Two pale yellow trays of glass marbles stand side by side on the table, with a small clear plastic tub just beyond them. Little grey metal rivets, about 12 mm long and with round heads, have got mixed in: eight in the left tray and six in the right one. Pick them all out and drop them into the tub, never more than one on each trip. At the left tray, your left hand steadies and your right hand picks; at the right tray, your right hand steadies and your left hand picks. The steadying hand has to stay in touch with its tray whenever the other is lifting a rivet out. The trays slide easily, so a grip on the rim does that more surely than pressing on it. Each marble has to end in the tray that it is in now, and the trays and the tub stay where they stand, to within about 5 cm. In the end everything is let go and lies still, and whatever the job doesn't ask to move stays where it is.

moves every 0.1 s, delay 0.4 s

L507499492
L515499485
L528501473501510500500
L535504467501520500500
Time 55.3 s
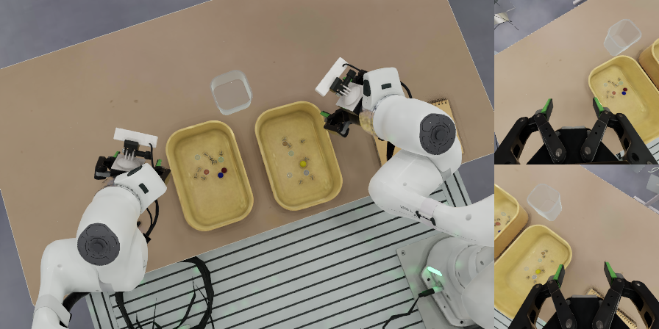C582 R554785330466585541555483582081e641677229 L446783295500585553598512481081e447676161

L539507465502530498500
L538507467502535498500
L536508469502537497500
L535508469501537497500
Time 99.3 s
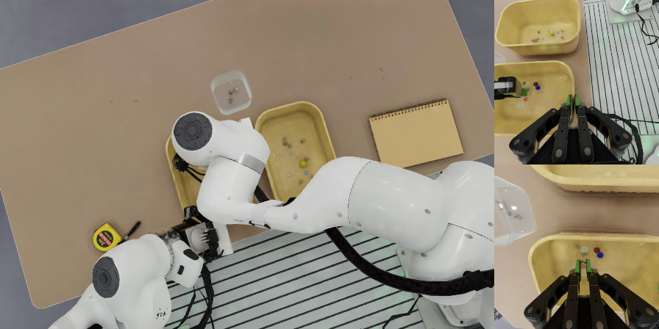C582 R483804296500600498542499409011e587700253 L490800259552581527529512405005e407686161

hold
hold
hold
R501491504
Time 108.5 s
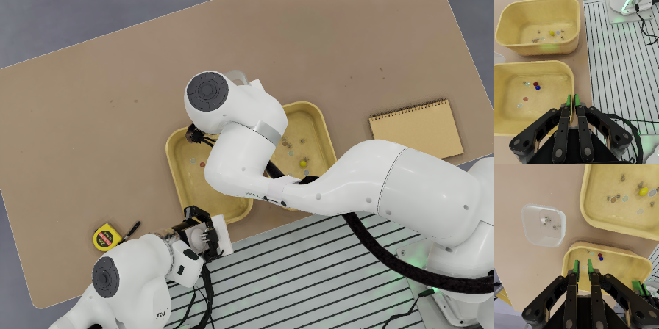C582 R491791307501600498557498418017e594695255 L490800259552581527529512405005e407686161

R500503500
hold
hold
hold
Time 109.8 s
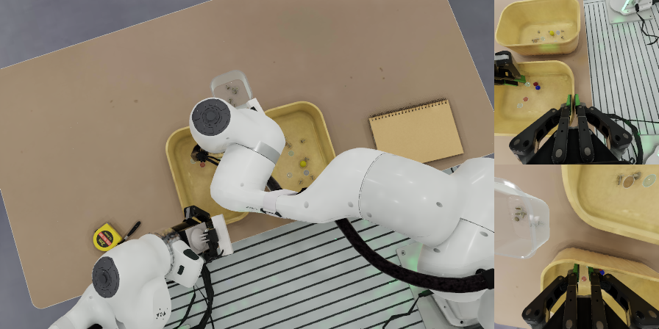C582 R491809303500600499559499420017e590698255 L490800259552581527529512405005e407686161

R500503502
R500504502
R499503501
R499502501
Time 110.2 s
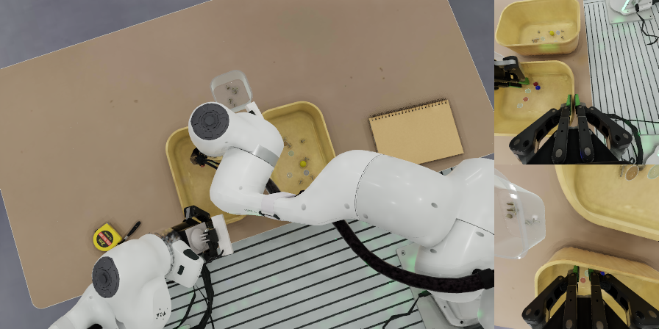C582 R490811302500600499559499420017e590699255 L490800259552581527529512405005e407686161

hold
hold
R500500501500500500482
R500500501500500500482
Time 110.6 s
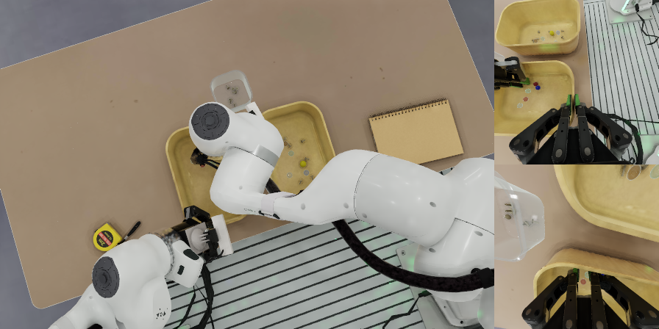C582 R490812302500600499559499420017e589699255 L490800259552581527529512405005e407686161

R500499501500500500485
R499499501500500500490
R500489501500500500490
R500480501500500499490
R503463507
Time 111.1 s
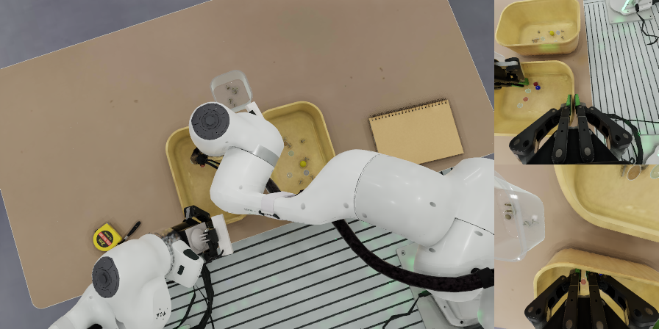C582 R490812302500600499559499419009e590699255 L490800259552581527529512405005e407686161

R504455513500499500490
R506457524499483500490
R507464530499468500490
R506477534499464500490
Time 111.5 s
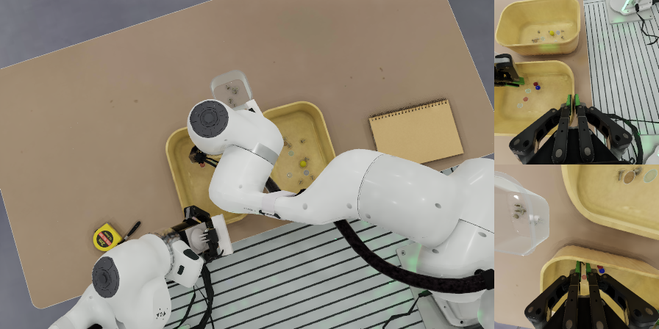C582 R490806303500600499559499420009e591698255 L490800259552581527529512405005e407686161

R505486532500464500490
R505496530500464500490
R504499531499464500490
R506505532499464500490
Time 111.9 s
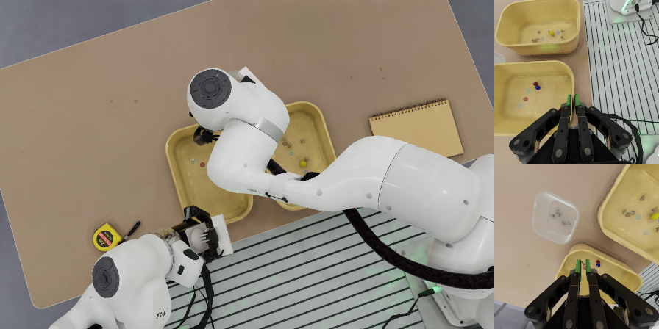C582 R492790313500600499581499441009e594696257 L490800259552581527529512405005e407686161

R505509531499464500490
R504519526500466501490
R502524524500469501490
R502524514500478501490
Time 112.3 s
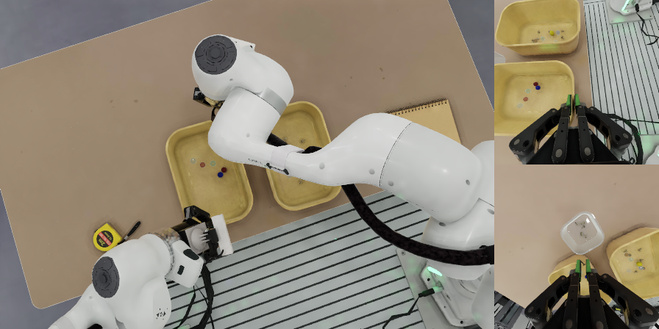C582 R494788326500600499600500492009e594699263 L490800259552581527529512405005e407686161

R500520506500486500490
R499509500500493500490
R500502499
hold
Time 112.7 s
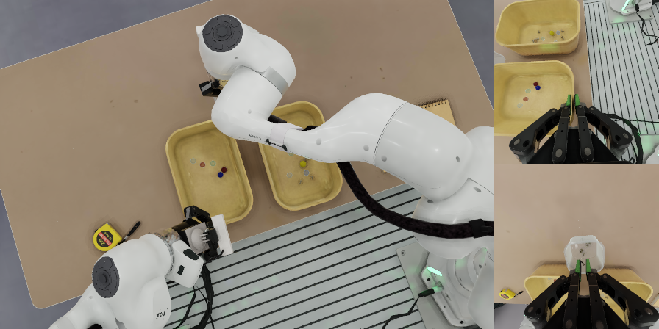C582 R496798338500600499591500541009e593704270 L490800259552581527529512405005e407686161

hold
hold
hold
R500498499499500500540
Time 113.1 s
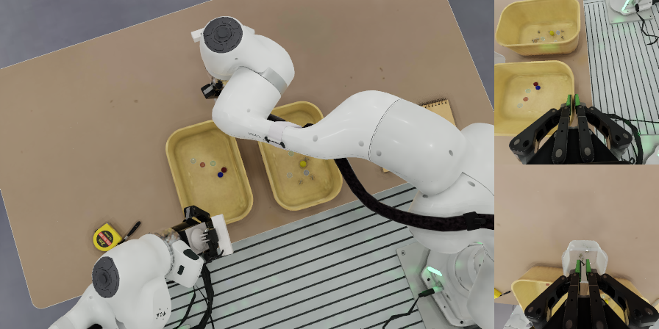C582 R496800338500600499589500546009e592706271 L490800259552581527529512405005e407686161

R500496499500500500540
R505492493500500500540
R511490486500500500540
R523489472502494501540
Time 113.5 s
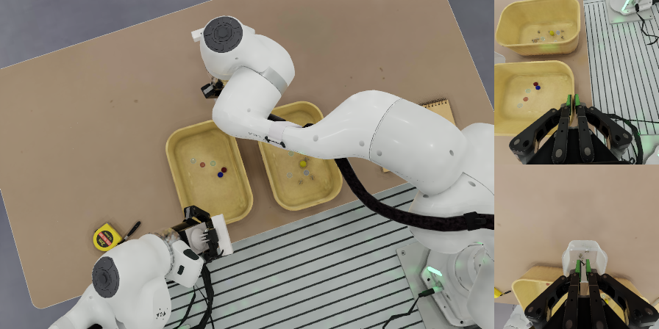C582 R496800338500600499589500546010e592705271 L490800259552581527529512405005e407686161

R530490463505489502540
R538493454510479505534
R539494452513470508526
R539498454513466511517
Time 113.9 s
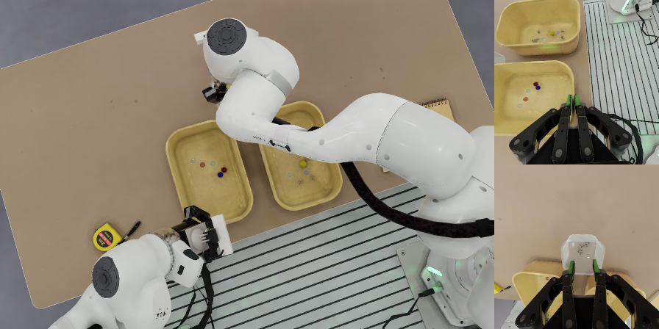C582 R500796332500600499587500549046e598698265 L490800259552581527529512405005e407686161

R539498457512466512508
R534498460510466513500
R528499463507470512500
R519499475504480509500
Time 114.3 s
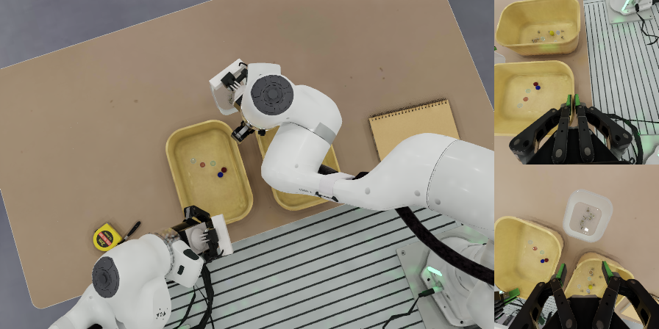C582 R513793316491599511566498575077e613685251 L490800259552581527529512405005e407686161

R516499479502483509500
R513499483502484507500
R523499469502477511500
R529498460502473513500
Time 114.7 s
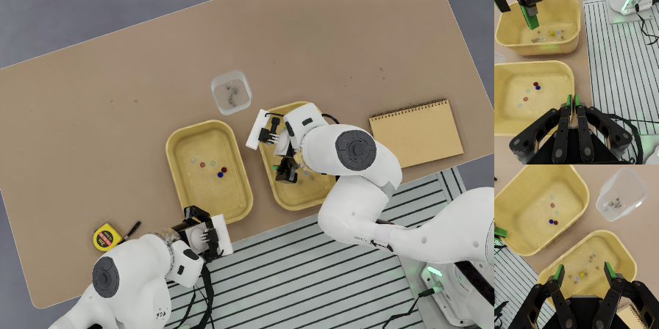C582 R526792300469594515527493596081e631677234 L490800259552581527529512405005e407686161

R536499452501469516500e571508504
R535501455500475514500e569511504
R530501460499482511500e559514502
R519502474499492505500
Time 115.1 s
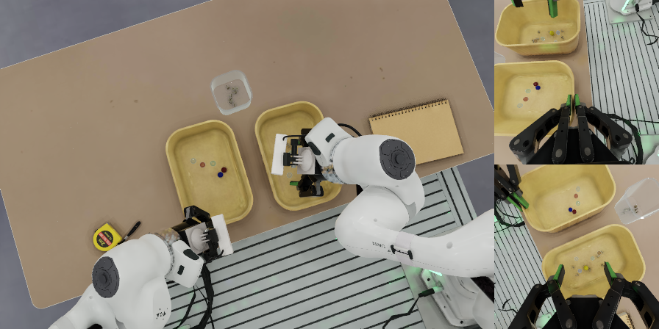C582 R532792291456589508501491600081e643677230 L490800259552581527529512405005e407686161

R511503485
R504503493
R502500498
R500498501
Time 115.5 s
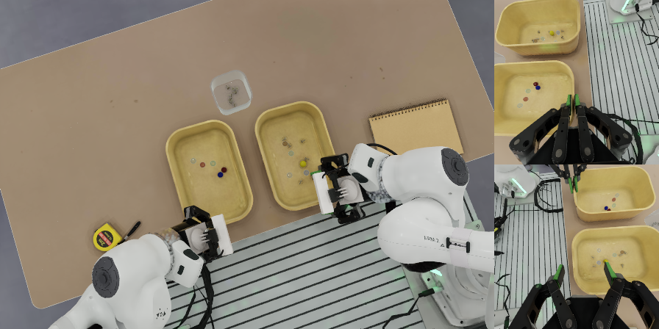C582 R545792274442581493473489596081e665681230 L490800259552581527529512405005e407686161

hold
hold
hold
R498508498500500500460 L501500499500500500514
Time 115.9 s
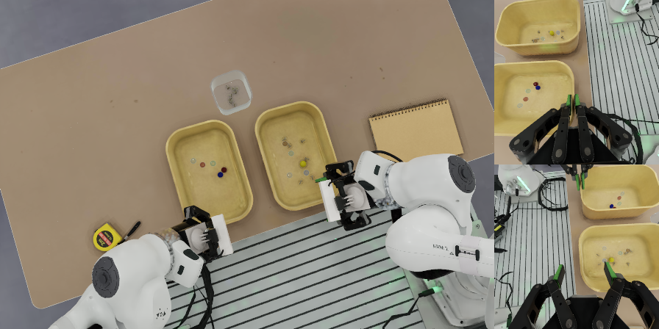C582 R547793272442581493472489595081e669682228 L490800259552581527529512405005e407686161

R496516496500500500460 L501500499500500500511
R496520497500500500460 L501500499500500500511
R497517500500500500460 L500497503
R498507502500500500460 L499485502
R500503501500500500460e494498499 L497474500
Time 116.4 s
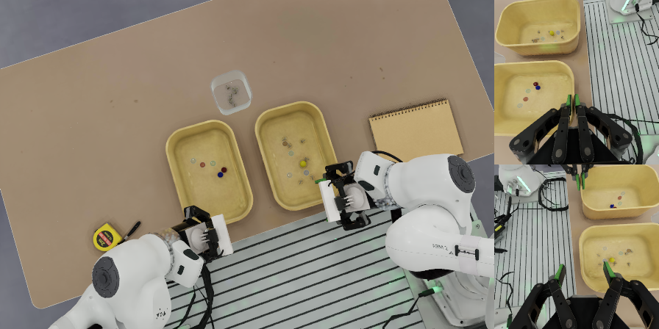C582 R547794271442581492472489595073e668682229 L490800258552581526529512405009e408686160

R499500500501500500460 L504458509499500501500
R500500501500500500470 L512452518499499502500
R500501501500501500479 L532459533496497507500
R500501501500501500489 L540471541493495511500
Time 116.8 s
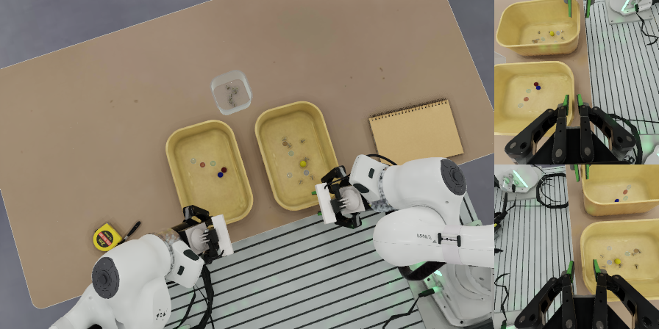C582 R546799270442581492472489595035e663680236 L490797259552581527529512405016e408686159

R500501500500500500494 L547485548491493515500
R500501500500500500495 L548488550490492516500
R500501500500500500495e495498494 L544498548489492517500
Re495498494 L545502548489492517500
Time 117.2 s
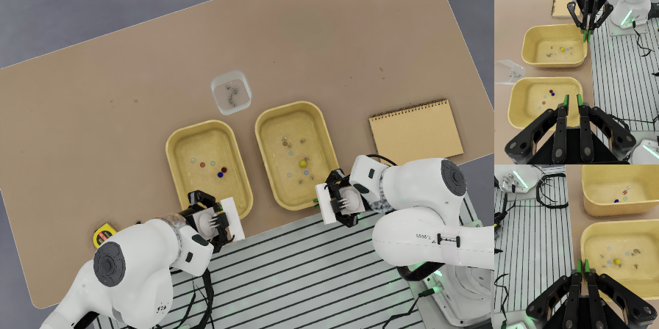C582 R546799270442581493473489596005e663680235 L497780267547585525532511406016e416683155

L546511547489492516500
L546515546489492515500
L542524541490493512500
L538530537492495509500
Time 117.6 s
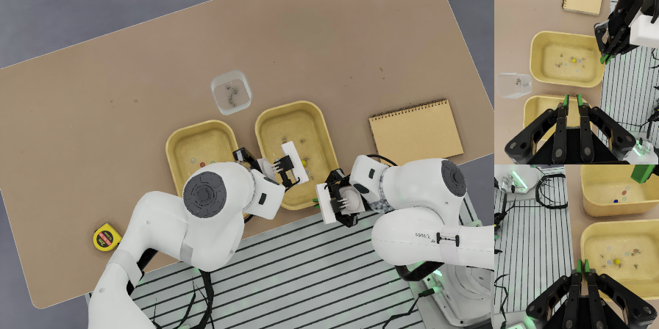C582 R546799271441581493473489596005e663680235 L516778286524596516540505408016e447678177

L525534526495497505500
L517532518497498502500
L508524507
Re497499493 L505519504
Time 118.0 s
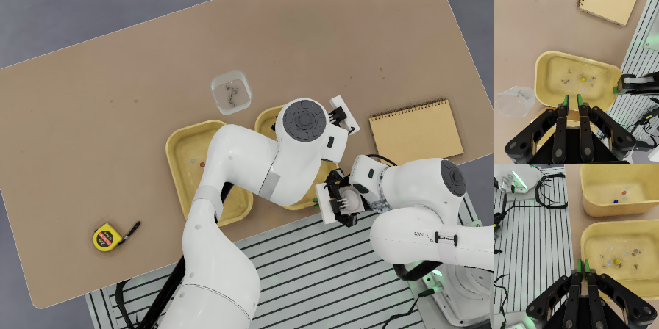C582 R546799271442581493473489596005e662680234 L536790305501600502549501413016e478691199

Re497499493 L502509501
L502502500
L501498500
L501498500
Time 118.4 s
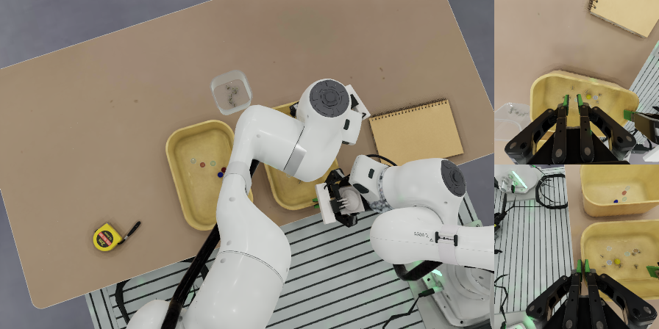C582 R546799271442581493473489596005e662680234 L540801310499600499551500414016e486701207

hold
hold
hold
hold
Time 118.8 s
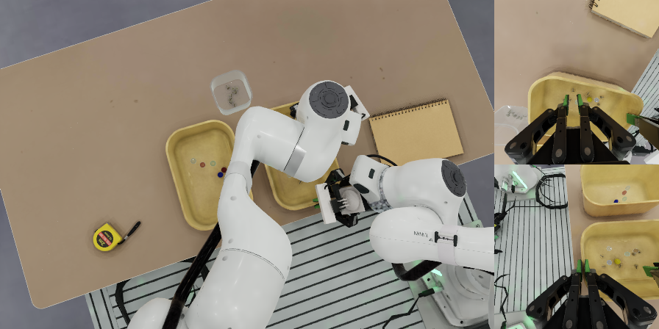C582 R546799271442581493473489596005e661679232 L540802310499600500551500414016e487701208

hold
L499511500501495500500
L499522500501490500500
L499529500500492500500
L501525501500497500500
L501515502
L500510501
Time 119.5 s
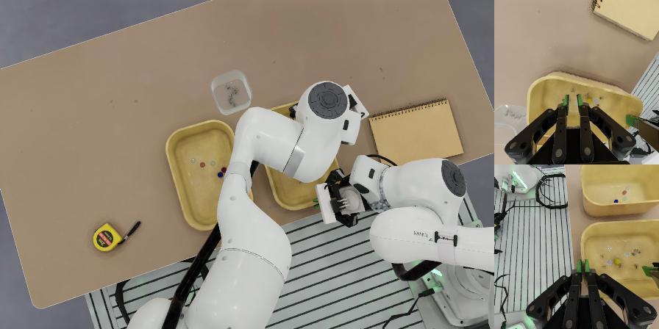C582 R546799271442581493473489596005e661679232 L540804310500600500555500416016e487702208

L500506500
L500506500
L500506500
L500506500
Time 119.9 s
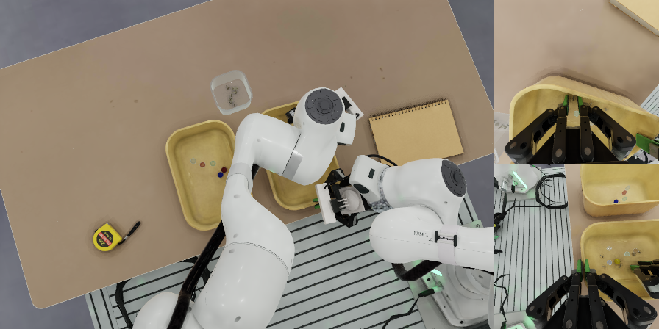C582 R546799271442581493473489596005e661679232 L540812310500600500559500419016e489704209

L500506500
L500506500
L500506500
L500506500
L500506500
L500506500
L500506500
L500506500
L500506500
L500503500500500500484
L500500500500500500484
L500500500500500500486
L499500500500500500494
L499490501500500500494
L498480501500500500494
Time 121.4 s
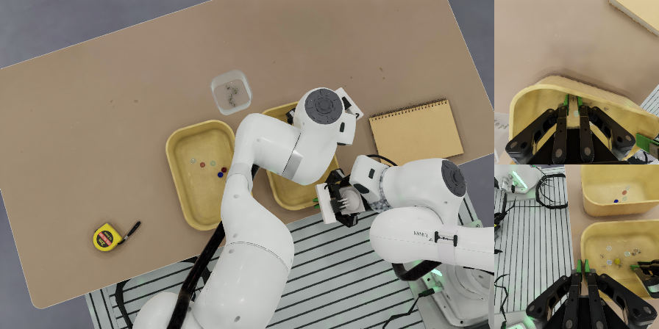C582 R546799271442581493473489596005e661679232 L540812310500600500559500419007e489704209

L488464506
L479458512
L464461522
L456469527
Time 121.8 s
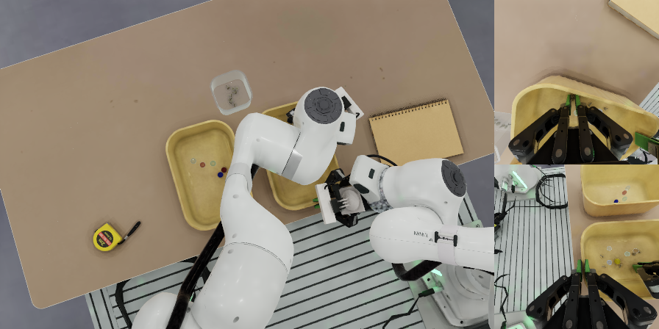C582 R546799271442581493473489596005e661679232 L540809310501600500559500419007e487703209

L449483532
L449490533
L451501533
L454508532
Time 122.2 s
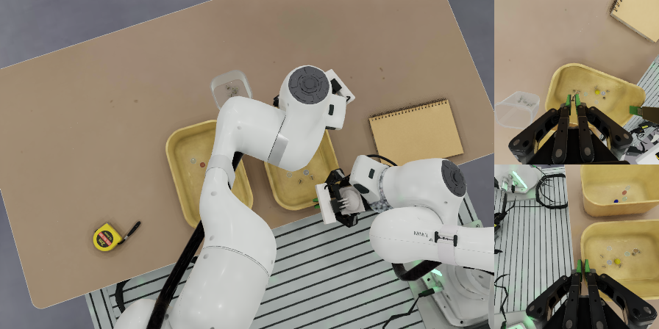C582 R546799271442581493473489596005e661679232 L530794316501600500559500419007e482699209

L463515525
L470517520
L484518512
L491518509
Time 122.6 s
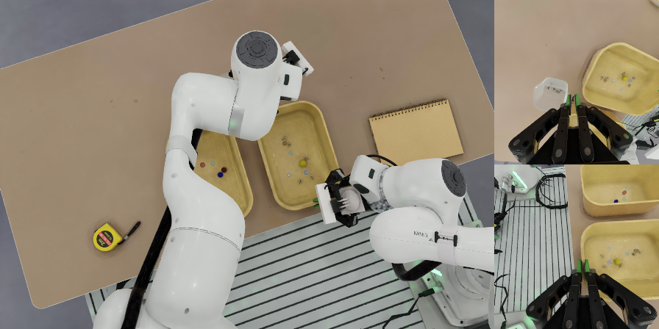C582 R546799271442581493473489596005e661679232 L508791330500600500559500419007e476701215

L498511504
L500503502
hold
hold
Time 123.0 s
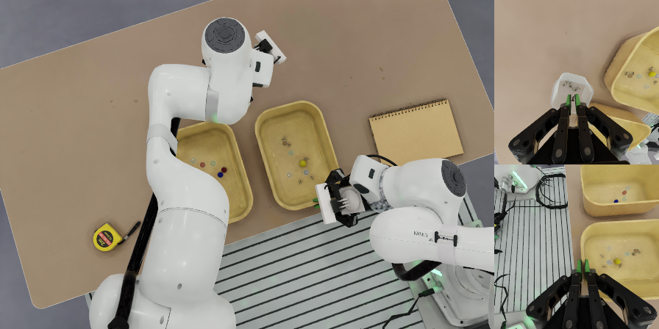C582 R546799271442581493473489596005e661679232 L497798337500600500559500419007e474706221

hold
hold
L500500500500500501514
L500498500500500501510
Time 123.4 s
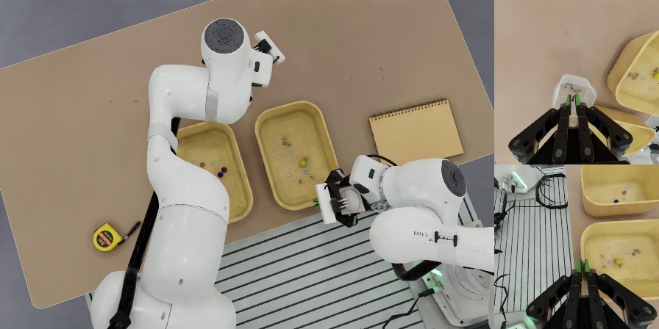C582 R546799271442581493473489596005e661679232 L497800338500600500559500419007e474707222

L503489497500498501510
L506481495500497500500
L519475483500490500500
L530476474500483501500
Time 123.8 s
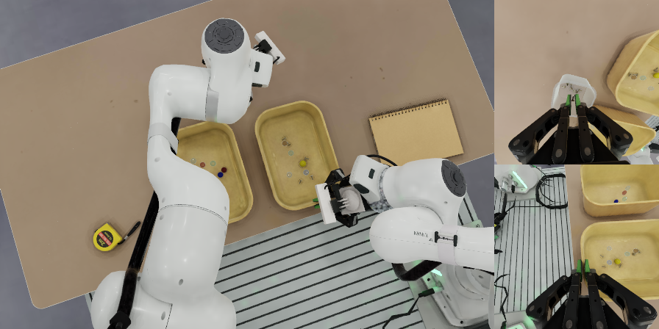C582 R546799271442581493473489596005e661679232 L497800338500600500559500419015e474706221

L543487465500476501500
L547495462500471501500
L542508465500473501500
L539514468501477501500
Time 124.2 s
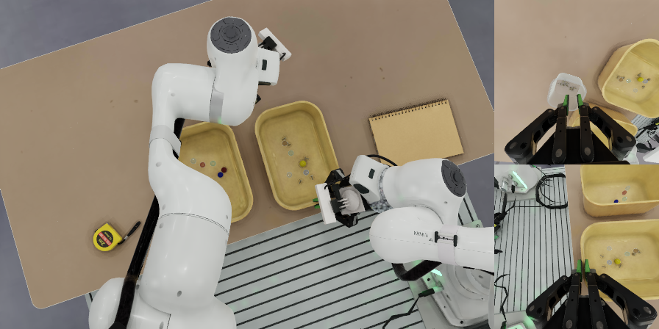C582 R546799271442581493473489596005e661679232 L504791332501600500570499428016e475702217

L528521477501483500500
L520524483501489500500
L509521492500495500500
L505519497
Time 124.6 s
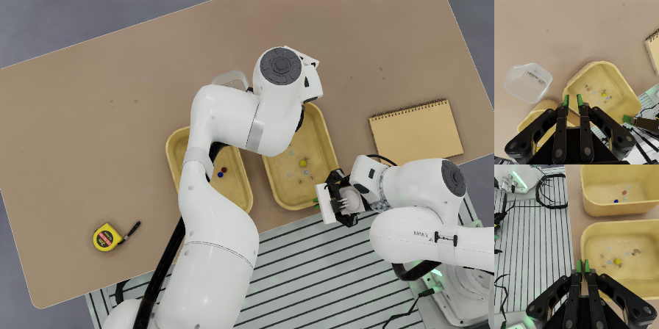C582 R546799271442581493473489596005e661679232 L521791319500600499590500457016e480698210

L501510501
L500503501
hold
hold
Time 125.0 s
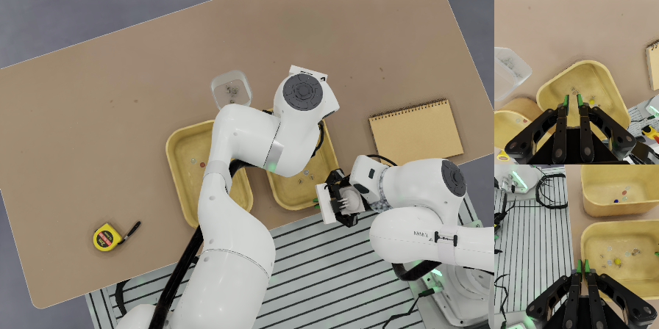C582 R546799271442581493473489596005e661679232 L529800312499600499595500469016e483698207

hold
hold
L499510501
L499521501
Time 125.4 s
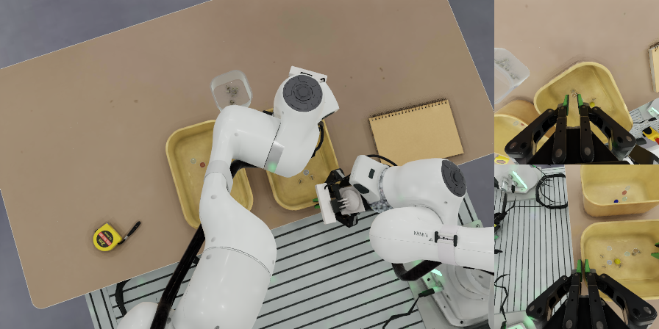C582 R546799271442581493473489596005e661679232 L529802312500600500595500469016e484699208

L499526502
L501523502
L501513501
L500509501
L500504501
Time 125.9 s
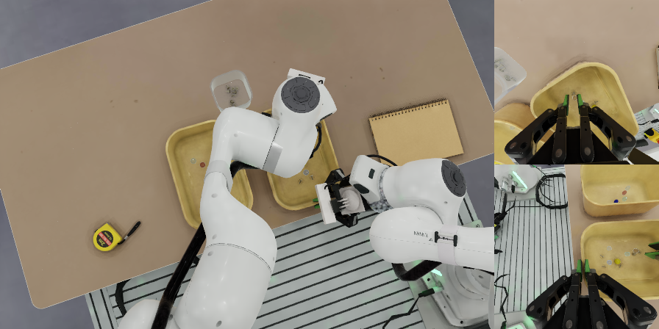C582 R546799271442581493473489596005e661679232 L528807312500600499595500469016e484700208

hold
hold
hold
L500501500501500500484
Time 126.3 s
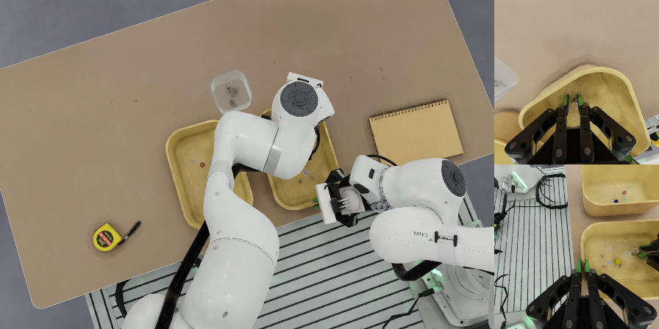C582 R546799271442581493473489596005e661679232 L528812312500600499595500469016e485702210

L500501500501500500484
L500500500500500500485
L500500499500500500494
L499491499500500500494
L499481500500500500494
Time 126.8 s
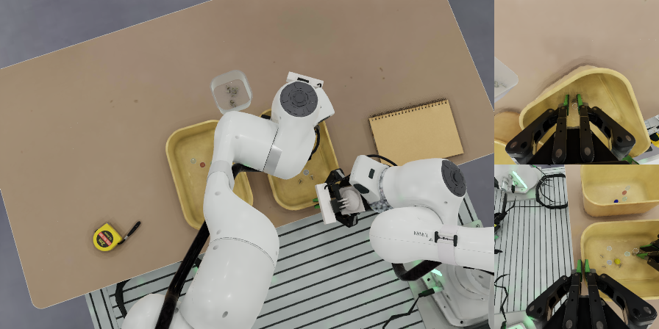C582 R546799271442581493473489596005e661679232 L529812313500600500595500469011e485702210

L494464504
L489454508
L476454517499506501494
L468457523499512501494
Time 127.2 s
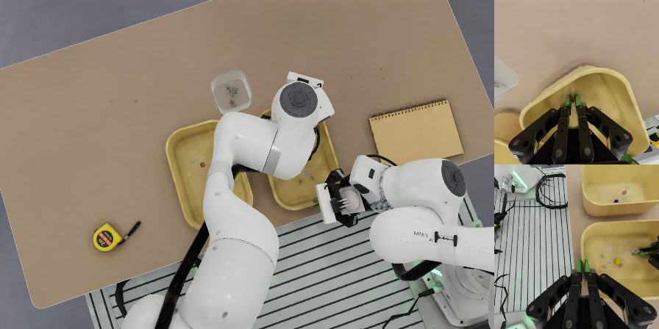C582 R546799271442581493473489596005e661679232 L529810313501600500595499469007e484701209

L458472532500517501494
L456482535500521500494
L458502534500521500494
L461510533500520500494
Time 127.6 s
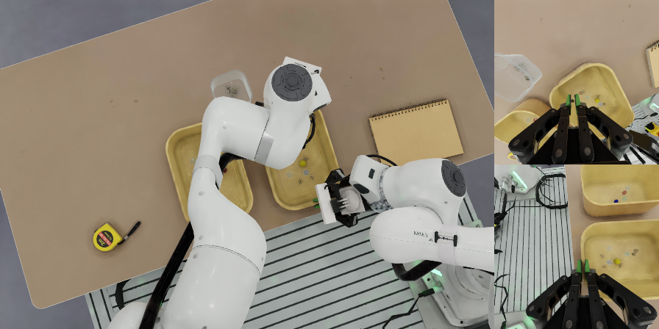C582 R546799271442581493473489596005e661679232 L520792319500600500592500461007e479698210

L472519524500516500494
L481522518500511500494
L491521510500507500494
L496517506500505499494
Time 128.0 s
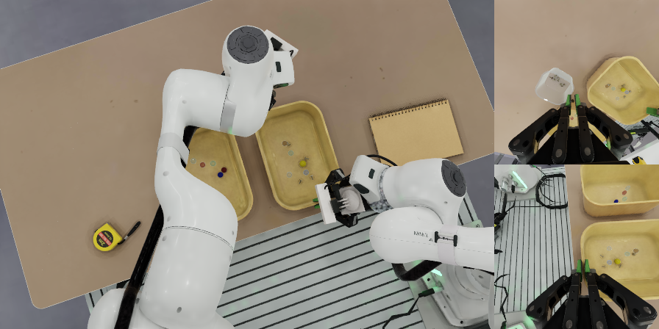C582 R546799271442581493473489596005e661679232 L504790331500600500578500438007e474701216

L500507503
hold
L501497501
L501497500
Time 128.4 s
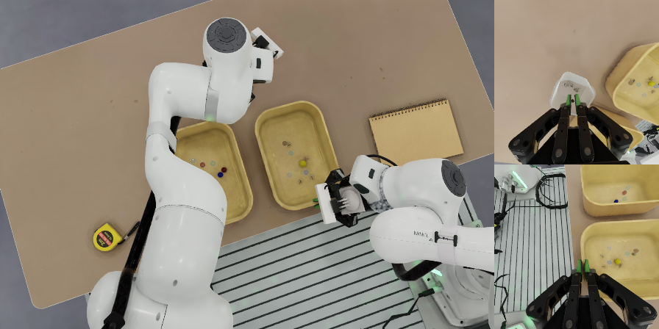C582 R546799271442581493473489596005e661679232 L497799337499600499568500427007e473706222

L500498500
L500498500
hold
hold
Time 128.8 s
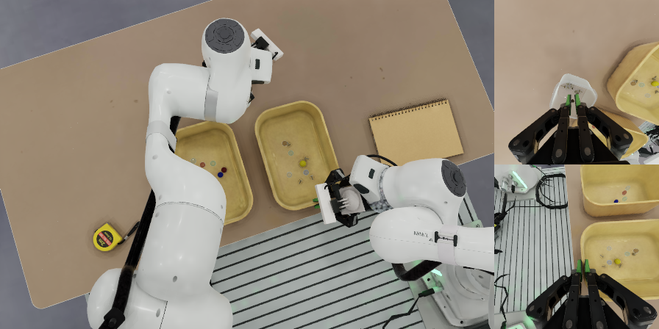C582 R546799271442581493473489596005e661679232 L497801338500600499567499426007e472707223

L499498500500500501514
L499498500500500501510
L503489497501497500510
L507481494501494500500
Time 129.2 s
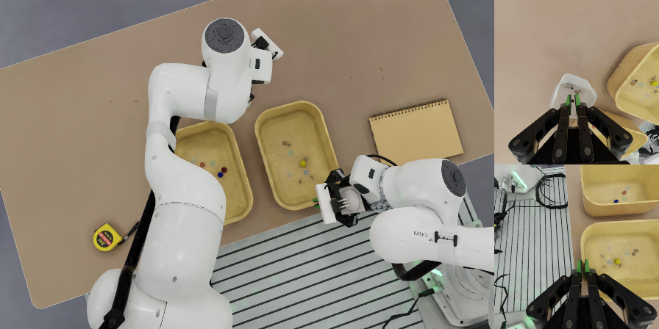C582 R546799271442581493473489596005e661679232 L497800338500600499567499426007e472707223

L517476485500481500500
L524478478499469501500
L529486476500464500500
L526490477500463500500
